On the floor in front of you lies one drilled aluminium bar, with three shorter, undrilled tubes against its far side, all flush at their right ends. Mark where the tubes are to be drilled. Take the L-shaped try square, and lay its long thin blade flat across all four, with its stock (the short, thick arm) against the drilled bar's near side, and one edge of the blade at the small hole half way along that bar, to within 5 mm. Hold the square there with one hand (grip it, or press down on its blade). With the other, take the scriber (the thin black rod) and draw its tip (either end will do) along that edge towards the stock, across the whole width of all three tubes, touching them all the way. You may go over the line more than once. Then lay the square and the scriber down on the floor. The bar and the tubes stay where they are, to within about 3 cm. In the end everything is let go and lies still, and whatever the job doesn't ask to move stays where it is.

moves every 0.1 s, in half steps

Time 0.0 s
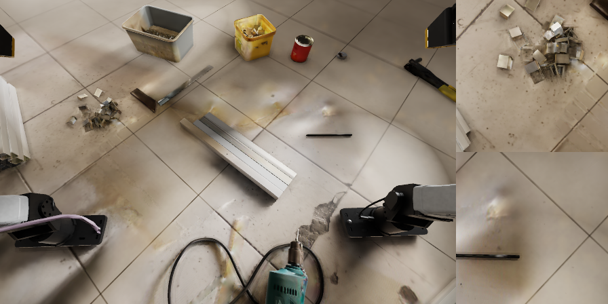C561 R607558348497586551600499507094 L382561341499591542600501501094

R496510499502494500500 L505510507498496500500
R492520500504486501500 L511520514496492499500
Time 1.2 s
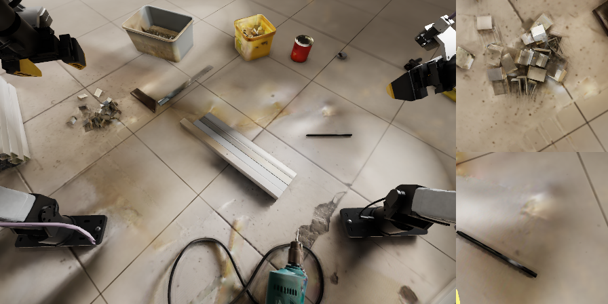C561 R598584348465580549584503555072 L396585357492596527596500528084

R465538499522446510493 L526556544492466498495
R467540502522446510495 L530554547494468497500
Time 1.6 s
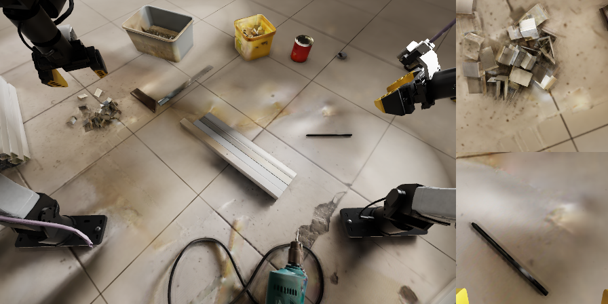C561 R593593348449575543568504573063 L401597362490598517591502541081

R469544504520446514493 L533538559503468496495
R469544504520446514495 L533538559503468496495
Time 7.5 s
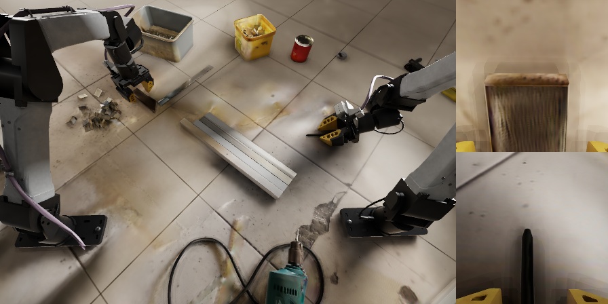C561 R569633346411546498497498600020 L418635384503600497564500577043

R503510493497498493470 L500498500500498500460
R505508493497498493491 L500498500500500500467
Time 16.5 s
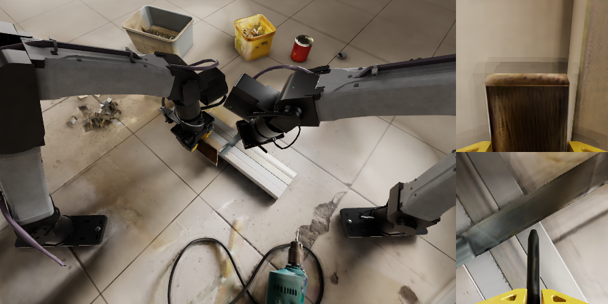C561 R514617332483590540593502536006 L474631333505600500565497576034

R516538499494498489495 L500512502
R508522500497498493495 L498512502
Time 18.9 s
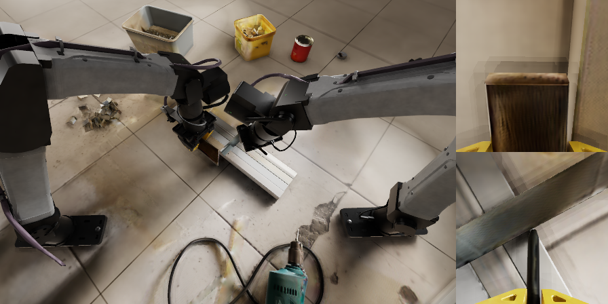C561 R514622334485591539593500537006 L475631333504600499566498575034

R488512479 L500504502
R484512477 L500504502
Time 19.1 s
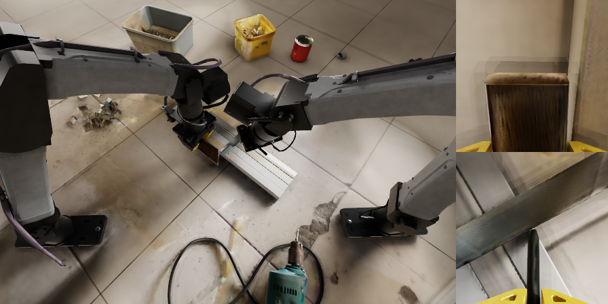C561 R515622334485591540593499537006 L475631333504600499566498575034

R479512471 L500506502
R476512469 L500506502
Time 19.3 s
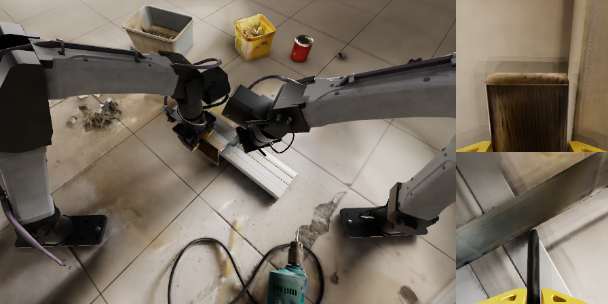C561 R514622334487590542593496536006 L475631333504600499566498575034

R470510464492500500495 L498504502
R467510459491500502495 L498506502
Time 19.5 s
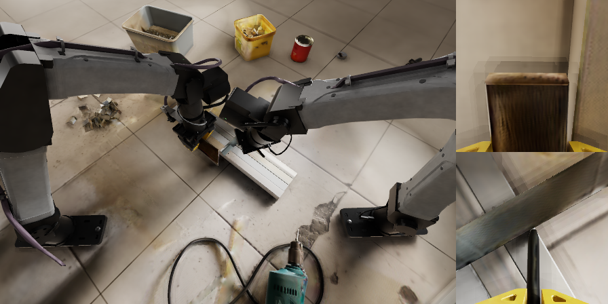C561 R514622334489590543593495535006 L475631333504600499566498575034

R464510454489498504495 L498506500
R461512452489498504495 L498506500
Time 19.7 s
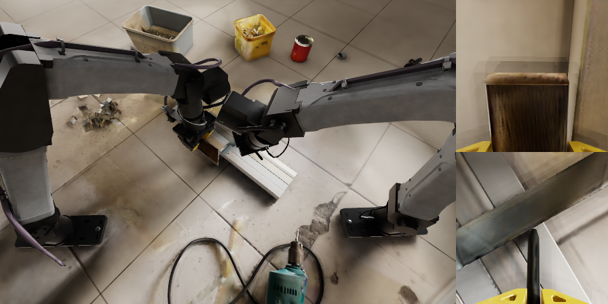C561 R512623332489589544594494535006 L475631333503600499566498575034

R461510452487498506495 L498506500
R461510452487498506495 L498504502
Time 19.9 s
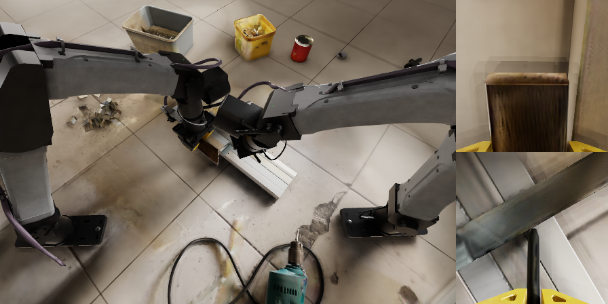C561 R511623331490589544594494535006 L475631333503600499566498575034

R461510452487498506495 L498506502
R461510452487496506495 L498506500
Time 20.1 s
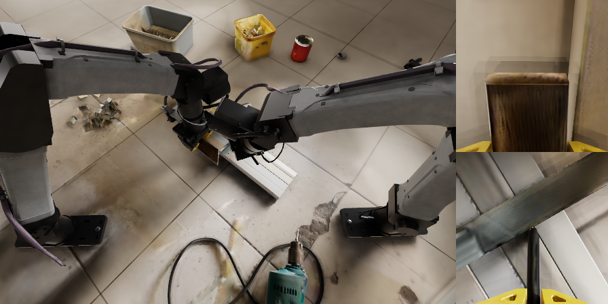C561 R510623330490589544594494535006 L475631333503600499566498575034

R459510451487496506495 L498506500
R459510451487496506495 L500506500
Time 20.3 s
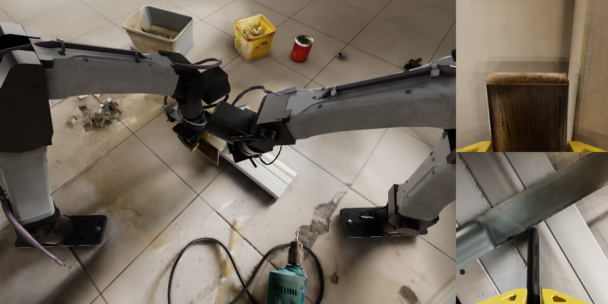C561 R509623328490589544594494535006 L475631333503600499566498575034

R459510451489498506495 L500506500
R459510451486498508495 L500506500
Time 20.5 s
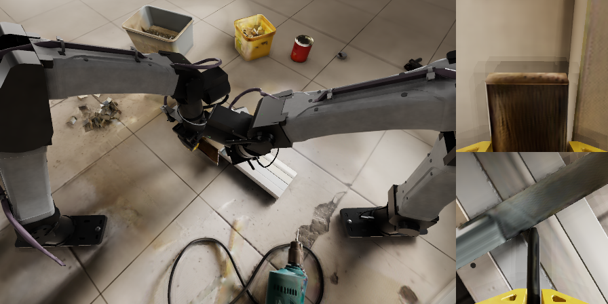C561 R507623326490589544594493535006 L475631333503600500566498575034

R459510449486498508495 L500506500
R459510449486498508495 L500506500
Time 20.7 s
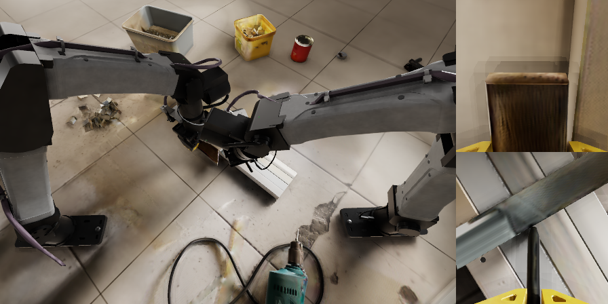C561 R506623325490589544594494534006 L474631333503600500566498575034

R457510449487496506495 L500506500
R457508449487496506495 L500506498
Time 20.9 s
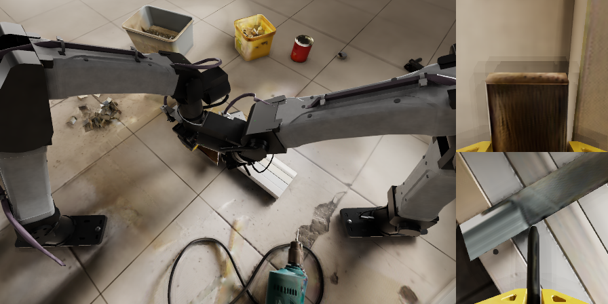C561 R505623323490589544594493535006 L474631333503600500566498575034

R459508451486496508495 L500506498
R461508452486498508495 L500506498
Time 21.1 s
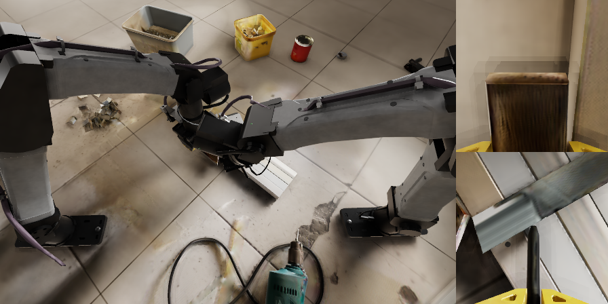C561 R503623322490589544593494535006 L474631334503600500566498575034

R464508456486498508495 L500506498
R464508456489498506495 L500506498
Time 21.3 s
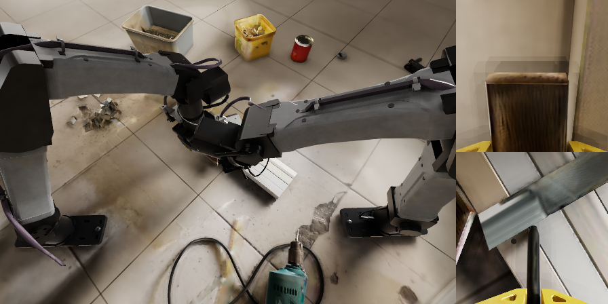C561 R503623321490589544594493534006 L474631334503600500566498575034

R460508454489496506495 L500506498
R459508451486496508495 L500506498
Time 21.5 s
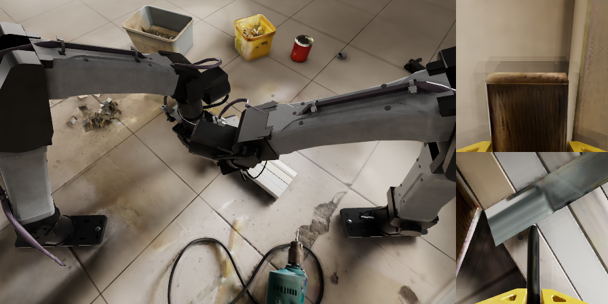C561 R501623320490589544594493534006 L474631334503600500566498575034

R464508456486496508495 L500504498
R472508466486498508495 L500506498
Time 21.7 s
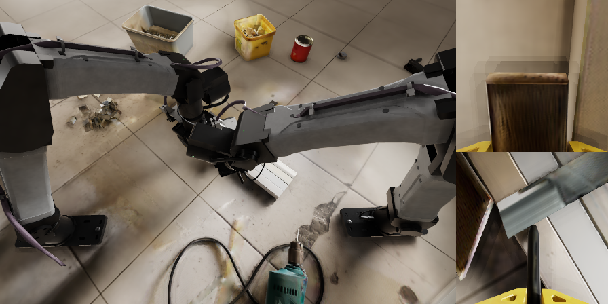C561 R501623319490589544594494535006 L474631334503600500566498575034

R476508469489498506495 L500506498
R476508469489496506495 L500506498
R476508469489496506495 L500506498
R476508469489496506495 L500506498
R476508469489496506495 L502504498
R476508469489496506495 L502506498
R475506471489498506495 L502506498
R475506471489498506495 L502504498
R481494470489498506495 L501498496
R488482469489496506495 L501490496
R500460469489496506495 L496478501
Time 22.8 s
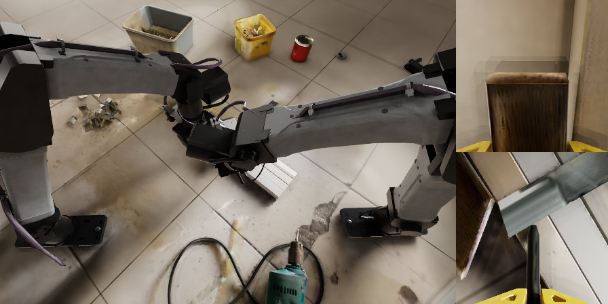C561 R501623319490590543594494535006 L474631333502600500566499575034

R510436471490496508495 L492466509
R525428488496492511495 L477464526
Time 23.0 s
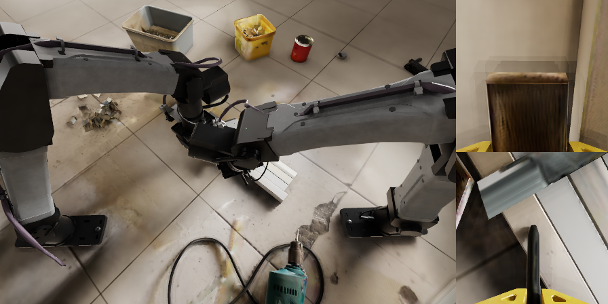C561 R503622317492592540593493536006 L473630333500600499566501575034

R528424512507490518495 L462464548501500494490
R541430530513486517495 L449464561502500492490
